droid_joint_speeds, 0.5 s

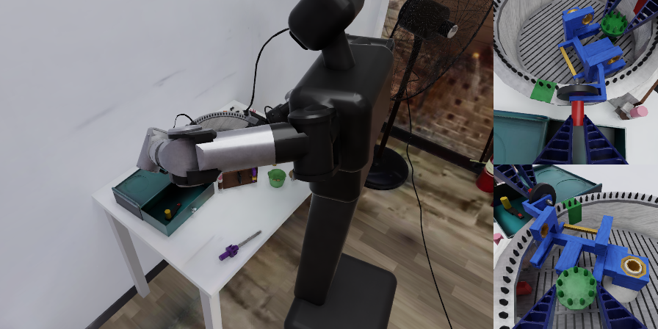R joints -7 -54 43 -122 -7 23 -59, 353 -87 102, 66 58 -48, 66 -75 -1, 44. L joints -81 56 -97 -71 -28 -44 4, 429 74 128, -2 -70 -71, -100 4 -1, 14. Camera -151 858 1044, 31 -65 -70, -90 -44 1

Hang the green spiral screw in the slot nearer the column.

[0.00, 0.01, 0.00, 0.02, 0.00, -0.01, 0.00, 1.00, 0.00, 0.00, 0.00, 0.00, 0.00, 0.00, 0.00, 1.00]
